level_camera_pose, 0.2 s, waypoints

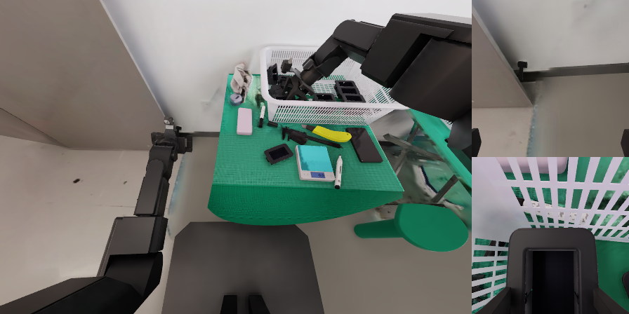R 187 387 471, -53 85 -6, -3 6 100, 50. L -250 509 388, -10 54 84, 99 17 1, 99. Base. Camera 460, 0 87 50, 100 0 0
R547597368447585494497506600050 L438627347490554584599517501099 B500500500

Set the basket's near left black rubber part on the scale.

R546597368448585493497506600046
